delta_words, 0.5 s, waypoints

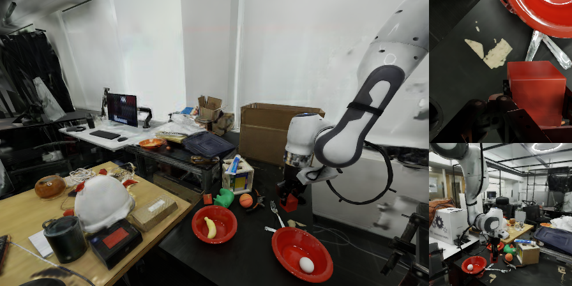R 299 442 503, 1 100 -5, -95 -1 -32, 46. Camera 563, 0 36 93, 100 -1 0

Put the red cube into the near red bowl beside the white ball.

R left 16 down 7 near 106 tipaway 2 ccw 1 tipleft 1 close 19
